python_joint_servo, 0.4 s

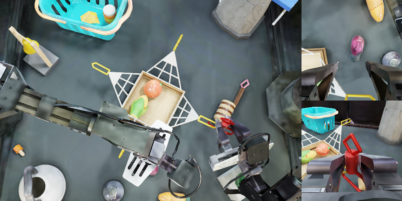R joints 55 16 31 -54 101 147, -88 -202 138, 92 32 -23, 33 -95 -1, 18. L joints -18 32 -23 -1 80 12, -161 -7 104, -1 -2 -100, -86 52 0, 51. Camera -242 -14 848, 29 0 -96, 0 -100 0
right.servo_j([0.960, 0.288, 0.543, -0.944, 1.770, 2.568])
right.gripper.move(0.018)
left.servo_j([-0.310, 0.566, -0.406, -0.020, 1.400, 0.209])
left.gripper.move(0.051)

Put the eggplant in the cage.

right.gripper.move(0.000)
left.servo_j([-0.353, 0.656, -0.439, -0.026, 1.374, 0.389])
